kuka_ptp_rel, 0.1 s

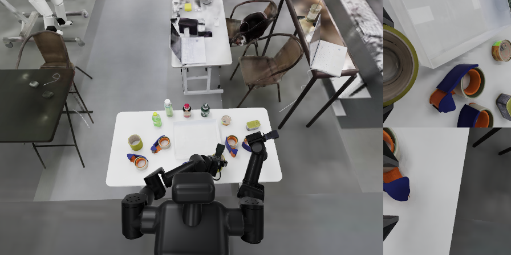R joints -30 -8 -18 -70 -66 32 -82, 520 -437 110, 12 -38 -92, -97 -24 -3, 64. L joints -37 1 -64 -82 78 42 64, 426 -148 114, 53 -20 -82, -35 -94 0, 90. Camera -100 -17 1474, 49 3 -87, 3 -100 -2

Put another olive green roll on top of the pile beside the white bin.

R: PTP_REL {A1 -0.98, A2 0.24, A3 -0.18, A4 1.87, A5 0.96, A6 -2.17, A7 0.11}
R: GRIP(64.4)
L: PTP_REL {A1 -1.12, A2 0.46, A3 -1.72, A4 0.19, A5 1.29, A6 -1.38, A7 0.09}
L: GRIP(48.7)
